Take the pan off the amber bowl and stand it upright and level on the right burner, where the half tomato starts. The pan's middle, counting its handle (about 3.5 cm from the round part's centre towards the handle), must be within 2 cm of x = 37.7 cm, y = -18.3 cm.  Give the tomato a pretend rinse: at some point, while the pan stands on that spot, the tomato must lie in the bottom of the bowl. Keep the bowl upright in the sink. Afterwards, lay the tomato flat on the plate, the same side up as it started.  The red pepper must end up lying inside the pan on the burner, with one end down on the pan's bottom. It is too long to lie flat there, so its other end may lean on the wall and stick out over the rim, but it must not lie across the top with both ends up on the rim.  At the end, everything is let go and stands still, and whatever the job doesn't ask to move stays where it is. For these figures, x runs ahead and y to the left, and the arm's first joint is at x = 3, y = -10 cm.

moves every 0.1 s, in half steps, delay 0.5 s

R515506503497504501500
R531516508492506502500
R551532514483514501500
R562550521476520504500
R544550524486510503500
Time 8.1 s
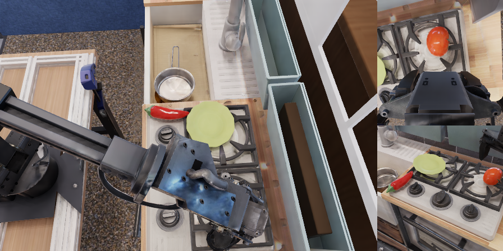C564 R509603269503599512513488598056

R523546520
R506530506
R500520500
R498512499
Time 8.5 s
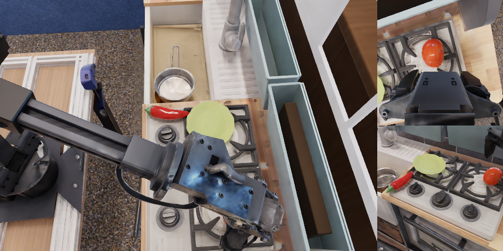C564 R517607269504600501528497596056

R499510502
R501510503
R502508504
R501508503
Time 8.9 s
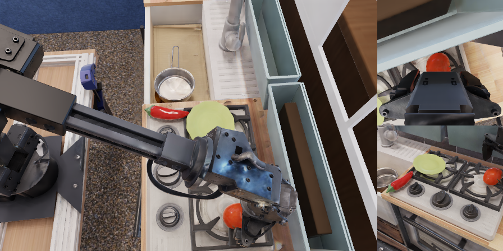C564 R520611271504600500528499596056

R498508503
R498508503
R498508503
R501508503
R501506503
R501508503
R498508503
R498508503
R501506503
R501508503
R501508503
R501508503
R498508503
R498508503
R501508503
R501506503
R498508503
R498508503
R501506503
R501506503
R501524503499482502500
R500540504498468499500
R500554504499478502500
R497558505500492504500
R497548505
R494536506
R495522504501498503472
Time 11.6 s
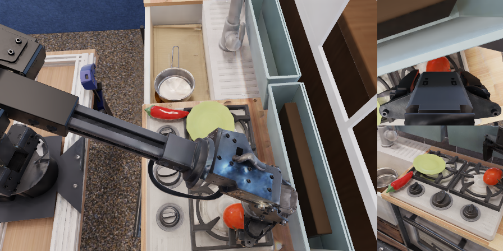C564 R521613270506600499521499598056

R495514504501498503472
R497510505501498503484
R497510505501496503490
R497510505501496503490
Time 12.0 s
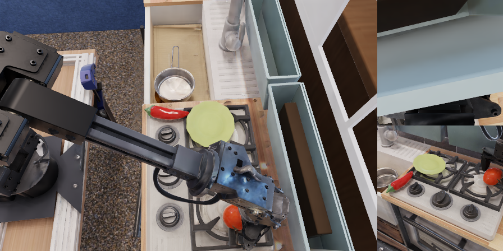C564 R521621270506600499516500599056

R497510505501496503490
R497510505
R497510505
R497510505
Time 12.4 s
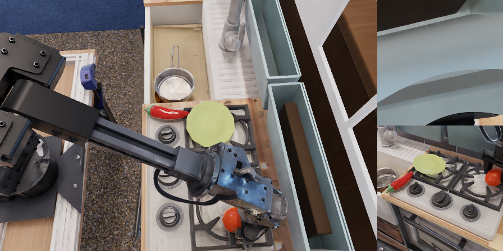C564 R521621270506600499516500599039

R497510505
R497510505
R498508503
R496508502
R497508501
R497506501
R497508501
R496508502
R496508502
R498506503
R497506501
R497508501
R497508501
R496508502
R496506502
R498506503
R497506501
R497508501
R497508501
R496508502
R496508502
R498506503
R498484503499502502490
R497460501499504502490
R486446543500520500490
R480442587498538499490
R476454625498532496490
R471476641499524497490
R466490645498522499490
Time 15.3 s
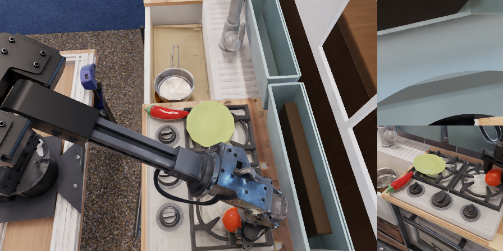C564 R520621270504600499515500599039

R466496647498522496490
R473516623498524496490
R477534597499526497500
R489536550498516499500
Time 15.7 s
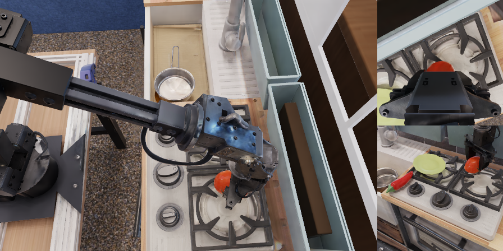C564 R516614287503600500541499591039

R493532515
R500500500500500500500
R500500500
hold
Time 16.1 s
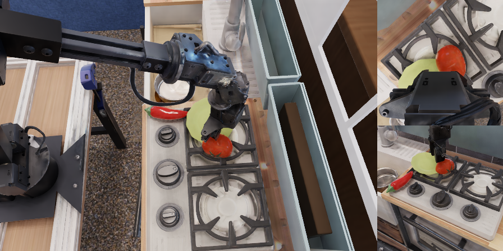C564 R511616314504600500563497578029

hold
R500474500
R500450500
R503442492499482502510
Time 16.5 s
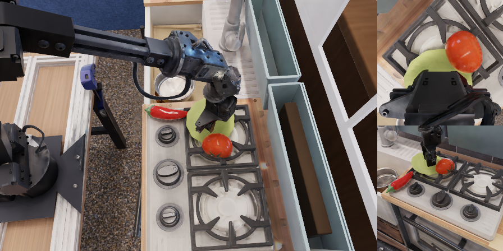C564 R510620316503600499563498577029

R510438485501466498510
R517460456501456498520
R523476424503452499514
R519496434502464501513
R513506458502476501506
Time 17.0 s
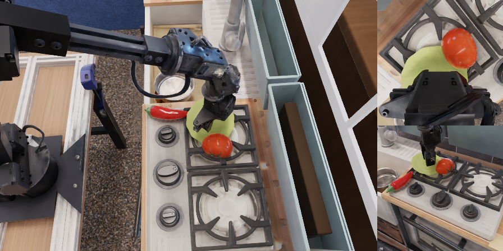C564 R509616316500600499559501581032

R506508487500488500500
R502504501
R502502504
hold
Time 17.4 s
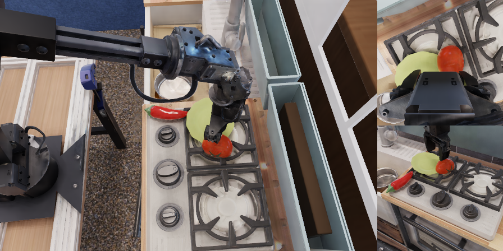C564 R511612307500600499531501595052

hold
hold
hold
R502512501
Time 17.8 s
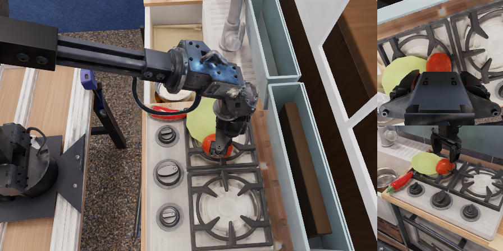C564 R512612303500600500524500597055

R500528500
R500538500
R496542500
R496530500
R497520501
R497510501501500503473
R497504501501500503473
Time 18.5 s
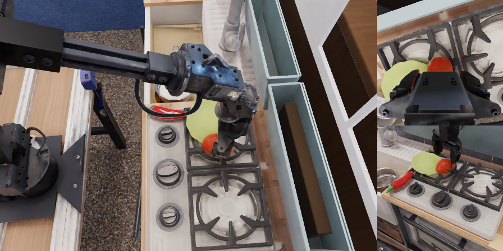C564 R513616304502600500524500597055

R498502499500500500483
R498500499500500500490
R498500499500500500491
R498500499500500500491
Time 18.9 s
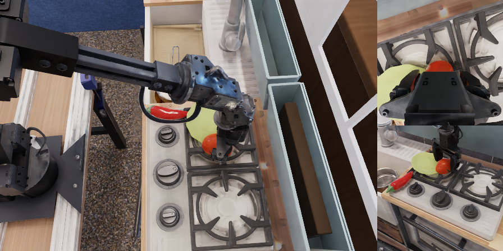C564 R513620304501600499524500597045

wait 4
R497476501500502500490
R498452503500506500490
R492446535500530500490
R487446568499550497490
R487486580500550496490
R488526571502546497490
R494538534501526498490
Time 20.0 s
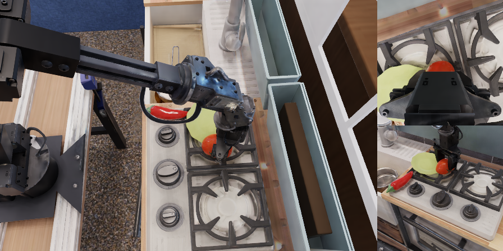C564 R512619303499600499526501597039

R496534509499506502490
R497520501499502502514
R500506500499502502514
R502500501500502500510
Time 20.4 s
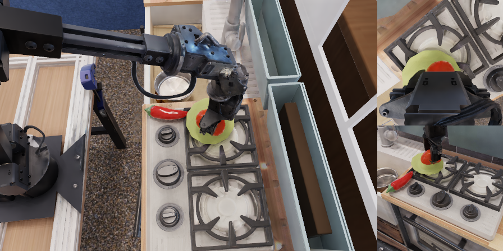C564 R510614314501600501558499582039

hold
hold
hold
hold
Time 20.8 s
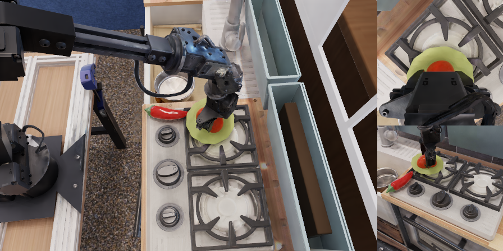C564 R510619317501600501563499577050

hold
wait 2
R500480500
R500460500
R491444528496502495494
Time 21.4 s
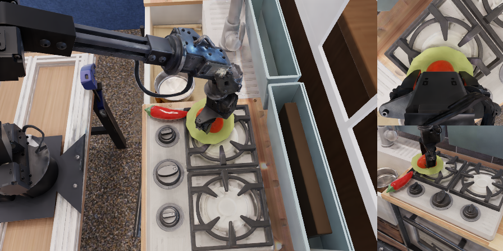C564 R510619317501600501564499577051

R486432558492506487494
R476450596492500487491
R469472618492498490494
R463492626491498492489
R462504628489498491492
R463540612487498491491
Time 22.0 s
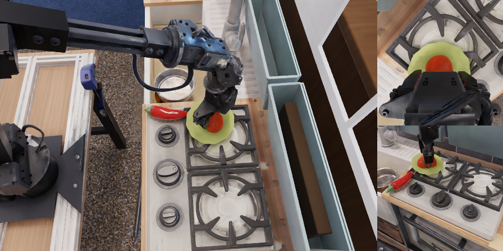C564 R508614319500600498568502574048

R467568598488500490495
R474592566488502492500
R482602543488500492500
R490580520491500496500
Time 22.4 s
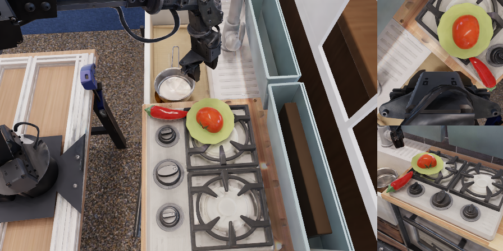C564 R504609340508599492572500570036

R495554508
R503524502
R506510499
R504504498
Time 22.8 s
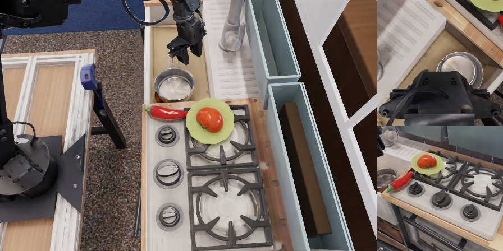C564 R499622356513598484574501567030

R504502498
R504500498
hold
hold
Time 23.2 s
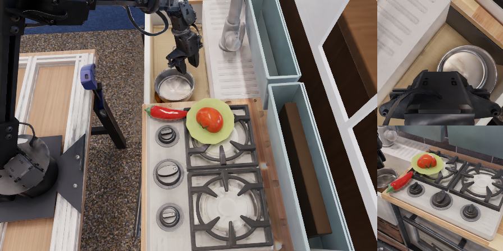C564 R498631358514597481574503567030

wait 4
R502514501
R500528500
R499538497
R499542497
R498532499
R498522496
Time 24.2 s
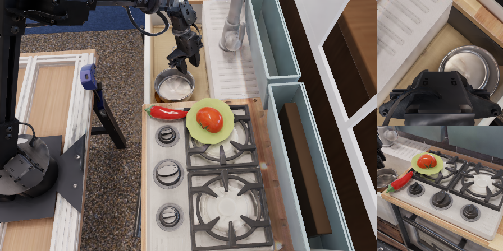C564 R498632358515597481574502567030

R498510499500500500471
R498502499500502500471
R499502497500502500485
R498500499500500500493
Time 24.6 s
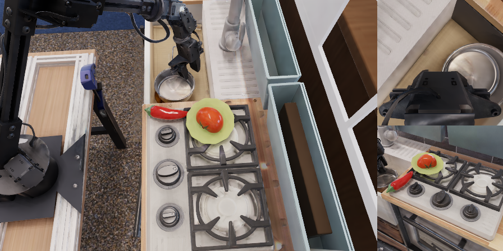C564 R499638358515597482573501568030

R498500499500500500493
R498500499500500500493
hold
hold
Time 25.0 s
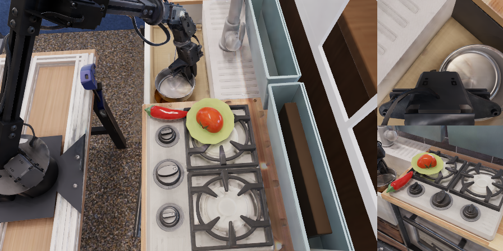C564 R499640358515597482574501568008

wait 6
R500476500
R500454500
R500414500
R504372505
R510354492505498496493
R516354479505496496493
R527388436507496497493
R540420402507496497493
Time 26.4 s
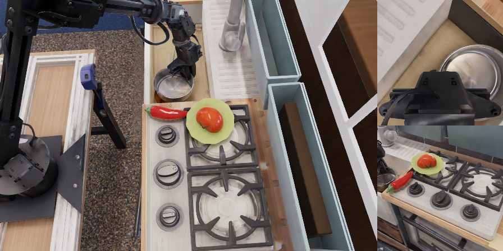C564 R498637357514597479574504567008

R546454370504500498493
R550476363504502498493
R546486363502502497493
R547486361502502497493
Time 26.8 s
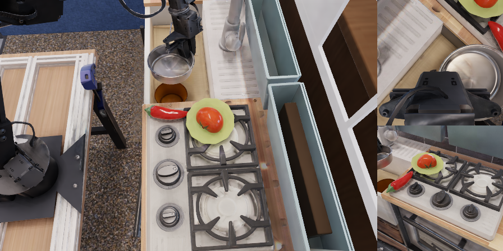C564 R498614354515597479571504570008

R545484360502502497493
R546486358502502497493
R544488359
R542490358502504497493
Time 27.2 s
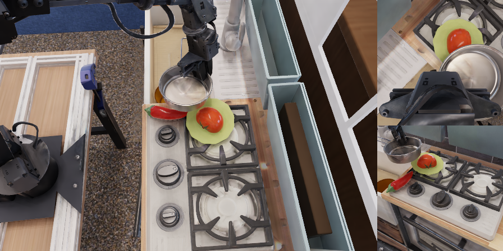C564 R506607331516597481568504573008

R541506360502502497493
R541522360502502497493
R529552400
R518572435500502500493
